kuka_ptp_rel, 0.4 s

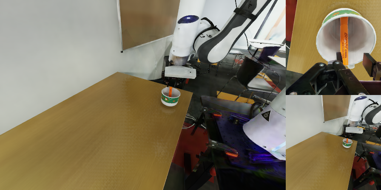R joints -34 6 8 -150 -45 159 98, 400 -202 144, 2 -26 -97, 100 9 0, 37. Camera 422 396 480, 20 -78 -59, -96 -27 3

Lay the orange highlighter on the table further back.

PTP_REL {A1 0.31, A2 6.03, A3 -2.78, A4 1.61, A5 -11.10, A6 3.68, A7 8.15}
